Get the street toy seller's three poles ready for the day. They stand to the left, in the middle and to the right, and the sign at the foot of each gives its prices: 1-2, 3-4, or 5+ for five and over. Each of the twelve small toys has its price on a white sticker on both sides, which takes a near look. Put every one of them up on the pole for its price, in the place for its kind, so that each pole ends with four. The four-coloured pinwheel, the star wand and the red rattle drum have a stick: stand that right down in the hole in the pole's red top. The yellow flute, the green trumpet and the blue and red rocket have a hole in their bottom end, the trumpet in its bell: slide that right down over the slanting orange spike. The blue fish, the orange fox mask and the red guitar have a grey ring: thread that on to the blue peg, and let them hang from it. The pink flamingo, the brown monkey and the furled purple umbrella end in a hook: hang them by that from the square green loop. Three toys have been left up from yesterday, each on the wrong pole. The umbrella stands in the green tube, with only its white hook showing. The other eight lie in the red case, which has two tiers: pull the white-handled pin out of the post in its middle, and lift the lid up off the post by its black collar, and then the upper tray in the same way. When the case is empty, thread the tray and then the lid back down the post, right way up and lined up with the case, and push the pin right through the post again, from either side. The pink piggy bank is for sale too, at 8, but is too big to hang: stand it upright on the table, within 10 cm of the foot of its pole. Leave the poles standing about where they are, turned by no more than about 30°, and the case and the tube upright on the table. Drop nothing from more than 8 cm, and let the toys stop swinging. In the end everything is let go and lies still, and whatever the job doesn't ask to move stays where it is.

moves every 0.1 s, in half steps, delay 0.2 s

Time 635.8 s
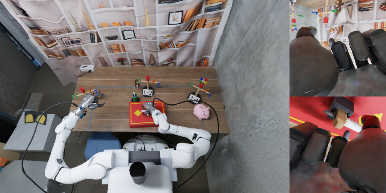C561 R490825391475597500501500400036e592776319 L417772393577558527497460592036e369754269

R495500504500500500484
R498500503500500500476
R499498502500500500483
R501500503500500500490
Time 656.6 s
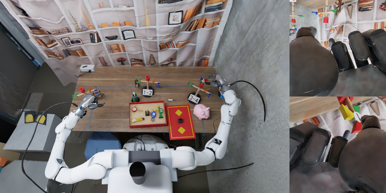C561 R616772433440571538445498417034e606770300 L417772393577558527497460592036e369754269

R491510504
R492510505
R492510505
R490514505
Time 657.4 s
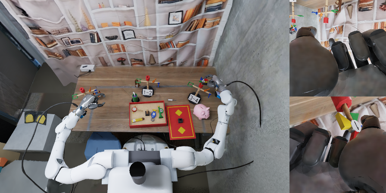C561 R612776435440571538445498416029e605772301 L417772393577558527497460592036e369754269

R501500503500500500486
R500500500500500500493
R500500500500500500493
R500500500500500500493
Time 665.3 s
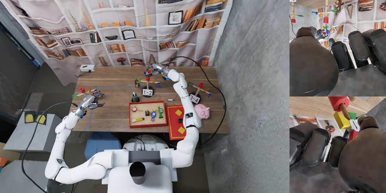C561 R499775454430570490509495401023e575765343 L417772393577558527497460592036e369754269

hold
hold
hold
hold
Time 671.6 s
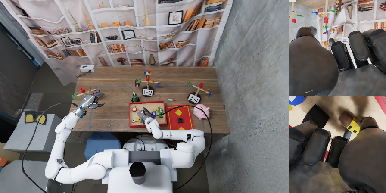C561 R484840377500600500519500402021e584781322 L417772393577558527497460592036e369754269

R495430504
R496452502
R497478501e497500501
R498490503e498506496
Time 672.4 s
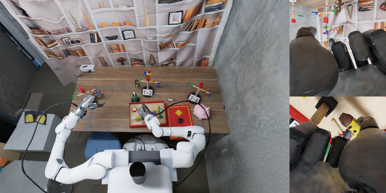C561 R484825378499600501519501402021e584777327 L417772393577558527497460592036e369754269

R508472514508498495490
R517446529515496491490
R529408553527494486490
R537392565532492482490
R543382576535490477490
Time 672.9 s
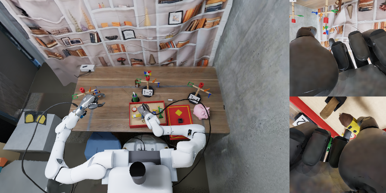C561 R486818382504600508521507402021e585774329 L417772393577558527497460592036e369754269

R545382579536490475490
R547384588540490473490
R552390591541488471490
R556400596541488469490
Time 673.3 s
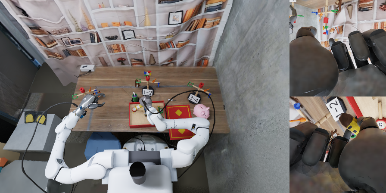C561 R495797397519593532530525408021e590761336 L417772393577558527497460592036e369754269

R559406599540490466490
R563420607540492461490
R569432613542492458490
R576460617541492452490
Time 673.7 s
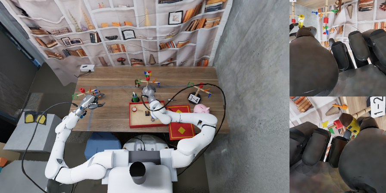C561 R506778416534574558545541421021e597749337 L417772393577558527497460592036e369754269

R578478621538494450490
R572502608530498455490
R564514594526502462490
R546522563517502473490
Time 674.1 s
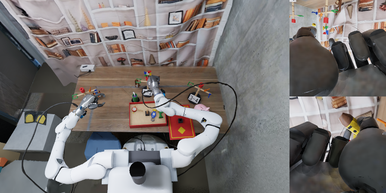C561 R520768439548540578564545437021e601743335 L417772393577558527497460592036e369754269

R530522539509502482490
R513514517504500490490
R503508507
hold
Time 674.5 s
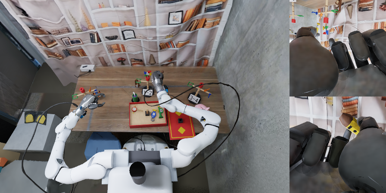C561 R528771451555522581571540441021e600744336 L417772393577558527497460592036e369754269

hold
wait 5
R498506499
R496512500
R497514498
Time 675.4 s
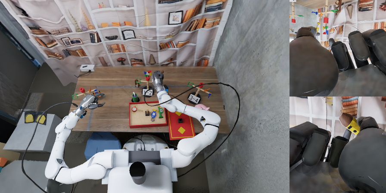C561 R528771452555521581571539442021e599744336 L417772393577558527497460592036e369754269

R498510499
R500508500
R497508501
R497510501
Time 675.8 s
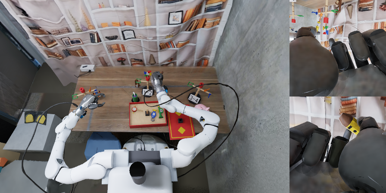C561 R527773452554521581571539442021e599745337 L417772393577558527497460592036e369754269

R497510501
R500508500
R500506500
hold
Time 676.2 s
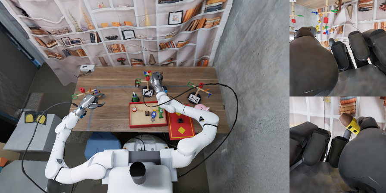C561 R527775452554521581571539442021e598746337 L417772393577558527497460592036e369754269

hold
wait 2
R496512500
R490522501501500498490
R488530500
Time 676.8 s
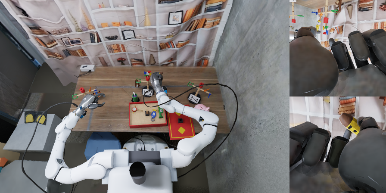C561 R526776452555521581571539442021e598747337 L417772393577558527497460592036e369754269

R491526499
R494520501
R497512501
R497510501
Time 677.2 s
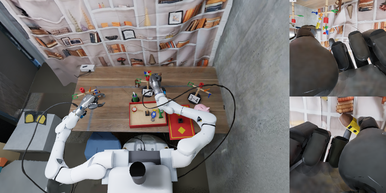C561 R524780452554521581572539442021e596749338 L417772393577558527497460592036e369754269

R496510502
R494514501
R496516500
R497510501
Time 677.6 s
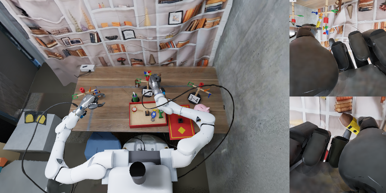C561 R523782452555521581572539442021e594751338 L417772393577558527497460592036e369754269

R500506500
hold
hold
hold
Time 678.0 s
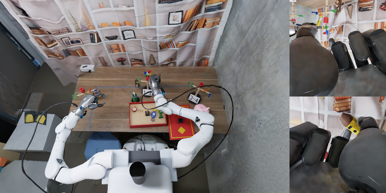C561 R523784452555521581572539442021e594751339 L417772393577558527497460592036e369754269

R501498498501500498518
R503496499501500498518
R503498499500500500515
hold
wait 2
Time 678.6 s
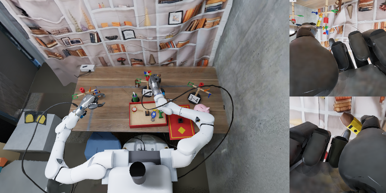C561 R523784452555520581572539442033e594751339 L417772393577558527497460592036e369754269

R492494486 L518510520501500503500
R484492473 L539520540504500505500
R472484454499496506500 L567528570505498508500
R469478443495494511500 L583532591505498508500
R495472455486486531500 L591526601503498511500e514536591
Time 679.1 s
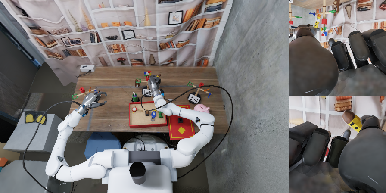C561 R521782448555521581571539442033e595751337 L421775399575559529497459591036e369755274

R522468471479480546500 L587524607500498512500e527556594
R551458482478482550500 L585508614496498510500
R541458479479480553500 L579504619494498510500
R544462475478482550500 L571508621487496513500
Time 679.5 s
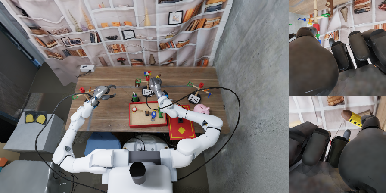C561 R523780440539543582567548443033e604745329 L437781419569565532497459591036e372761290

R548466476478482547500 L571514621482494515500
R546472474478484543500 L571526614475494518500
R550478477479486539500 L571542605468496518500
R539486482484490530500 L569570582461498518500
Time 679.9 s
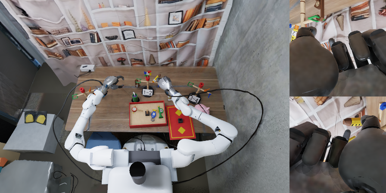C561 R531775434508566574554560441033e615735314 L450786443561575526497469595036e382767313

R535490489489494521500 L565590566457496520500
R526494485488494519500e503536462 L553596540462498519500
R532490482489494521500e501530461 L544586520470500514500
R547484473483494532500e502530452 L523564509479498508500
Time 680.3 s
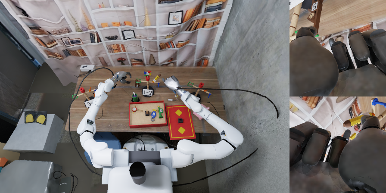C561 R537775431490574566546562437033e618733305 L463801457550587505497496600036e398766334

R560486464478492540500e501524449 L514544504487498506500
R576488446472492553500e502522440 L503520502493498503500
R590488433468494560500e502514440 L502506501
R598492413466498566500e503522422
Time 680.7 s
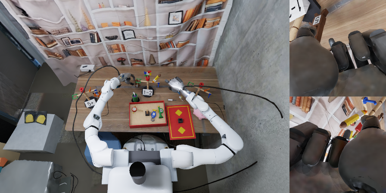C561 R542775425474578556539562432033e618737298 L468813459545589493497509600036e406763342

R601494400467504564500
R583492392473510556500e488590378
R568492397481516542500e481592364
R532482428493512524500
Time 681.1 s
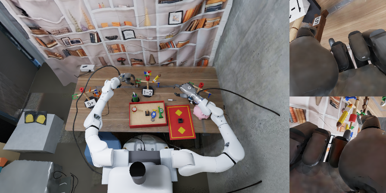C561 R555775409443572539516557419033e618744285 L468813459545589493496510599036e407763342

R505476454500508512500
R499486478500504504500
R499498490
R500496500
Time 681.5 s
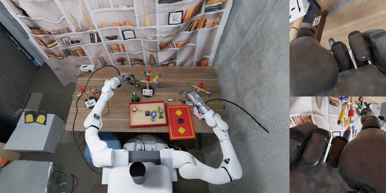C561 R561773396435564540500553415033e615755267 L468813459545589493496510599036e407763342

hold
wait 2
L511520497503496502500
L519534495505494503500
L523536489
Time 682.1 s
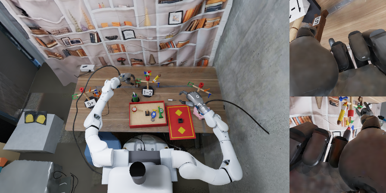C561 R561773396435564540500552415033e615755266 L468813460545589494495509599036e407764342

L520530491
L513524498502498501500
L511526497
L508524495
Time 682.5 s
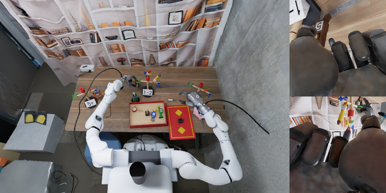C561 R561773396435564540500552415033e615755266 L472819459544590496493508599036e409767341

L504514498
L504512498
L506514499
L507518497
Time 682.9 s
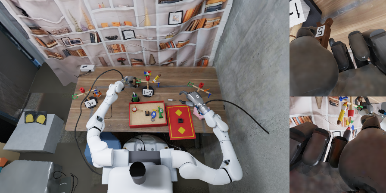C561 R561773396435564540500552415033e615755266 L473822458544590497492508599036e410768341

L504512498
L504506500500500500481
L504500505500500500481
L502500504502500501476
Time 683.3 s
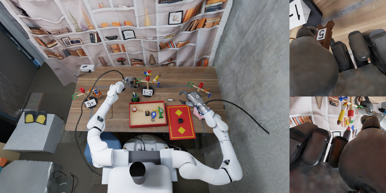C561 R561773396435564540500552415033e615755266 L474824458544590496492508599031e411768341

L501498503502502501485
L500500500500502500492
L500498500500500500492
L500498500500500500492
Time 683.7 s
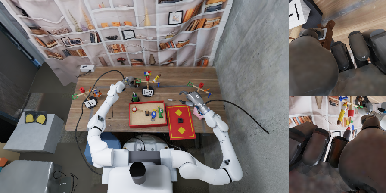C561 R561773396435564540500552415033e615755266 L475825459544590496493508599011e412768341

hold
hold
hold
hold
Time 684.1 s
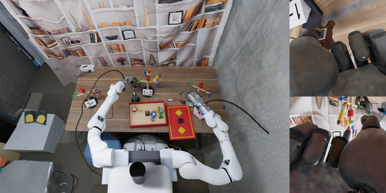C561 R561773396435564540500552415033e615755266 L475824459544590496493508599011e412768341

L499490502
L499482502
L483470504
L464464508
L452474510
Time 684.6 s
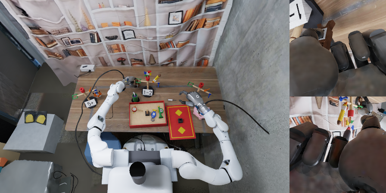C561 R561773396435564540500552415033e615755266 L475823458544590495493508599011e411768341

L449488511
L461498506
L471498505
L488494504
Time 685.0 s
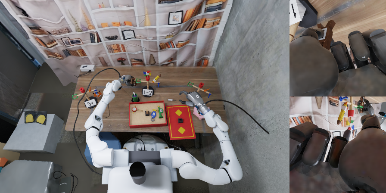C561 R561773396435564540500552415033e615755266 L467820459544590496493508599011e408766341

L493494503
L497496501
L497496501
hold
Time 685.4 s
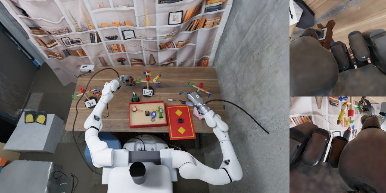C561 R561773396435564540500552415033e615755266 L465820460544590496493508599011e407766341

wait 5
L488516481509498505492
L477532460517498510492
L451552427524498515492
L432556409527496514492
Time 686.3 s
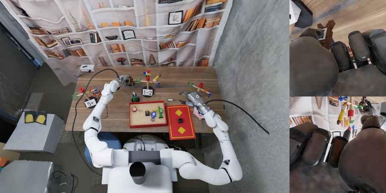C561 R561773396435564540500552415033e615755266 L463820458542591501491503600011e403767336

L409552404524494510492
L405544406521494508492
L394534416519494507492
L389528420516494505492
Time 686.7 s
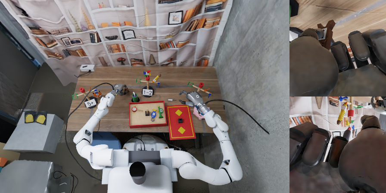C561 R561773396435564540500552415033e615755266 L447829443533592519488484598011e388773316

L386524422512492503492
L384520426511492502492
L381518429509492501492
L378516432509490501492
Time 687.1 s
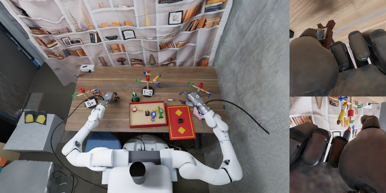C561 R561773396435564540500552415033e615755266 L425833428530590531483472595011e377768297

L371514435507490500492
L371512435506490499492
L365506440504488498492
L366504443502488497492e491476461
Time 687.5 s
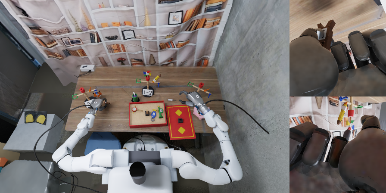C561 R561773396435564540500552415033e615755266 L401835415529587539477466591011e370758286

L365500448500486496492e498492461
L361494452500482493492
L358486460498482492492
L358484464495482492492
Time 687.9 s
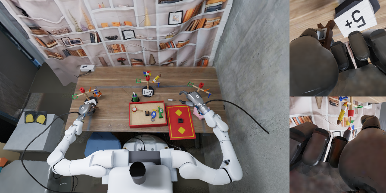C561 R561773396435564540500552415033e615755266 L376834405529585543468466589011e368752280

L358478476492478490492e504514486
L360472484488476488492e506522490
L370452516483468482492
L383436548476464478492
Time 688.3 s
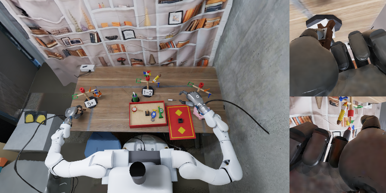C561 R561773396435564540500552415033e615755266 L350832398530586542454475585011e367751279

L435438571475472480492
L472448579477476484492e503506549
L503468563484486488492e507520535
L512470552493490489492
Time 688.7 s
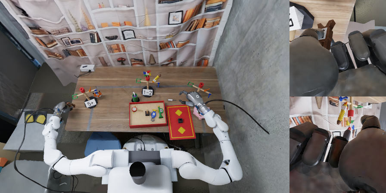C561 R561773396435564540500552415033e615755266 L331823406534588532434498575011e367750284

L505482529499496494492
L505496510
L503506499
L499506497
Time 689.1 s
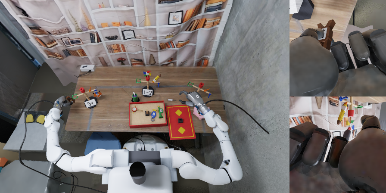C561 R561773396435564540500552415033e615755266 L332818414537588530430505571011e368751289

L501506498
L501504498
hold
hold
hold
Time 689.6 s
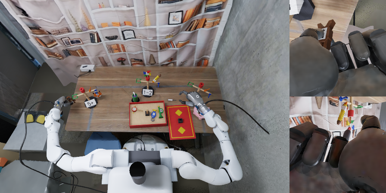C561 R561773396435564540500552415034e615755266 L332819414537588530430506571011e368752289

L509502505
L518504513
L526502518
L528498520e507522497
L520498513e507524497
L516498512
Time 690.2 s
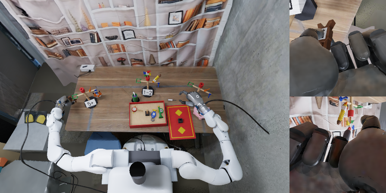C561 R561773396435564540500552415034e615755266 L335820416537588529430506571011e368753289

L510502511
L509506508
L507512504
L502512504
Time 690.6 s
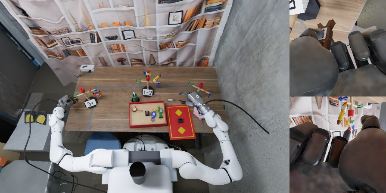C561 R561773396435564540500552415034e615755266 L337821417537588529430506571011e370756290

L501514503e508520502
L499514502e508520502
L501504503
L496496502
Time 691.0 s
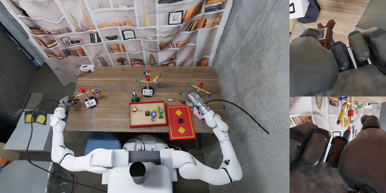C561 R561773396435564540500552415034e615755266 L338824418537588529430506571011e370758290

L499496502
L499496502
L499496502
hold
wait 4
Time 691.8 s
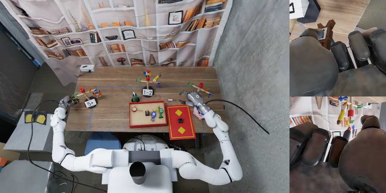C561 R561773396435564540500552415034e615755266 L338824418537588529430506571011e371760290

L499502497502500501518
L499502494502500501518
L500502496500500500512
hold
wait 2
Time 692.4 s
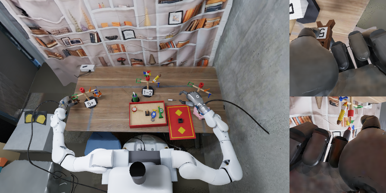C561 R561773396435564540500552415034e615755266 L338824417537588530430505571023e371760290

hold
L494486494
L488472488
L478440482501502503500
L473420476
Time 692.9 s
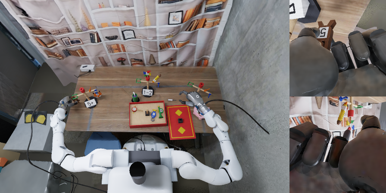C561 R561773396435564540500552415034e615755266 L338823417537588530430505571023e370758289

L485388472504514512500
L502368471509522520500e488466450
L518358474512532526512e493480454
L528356477516536531512
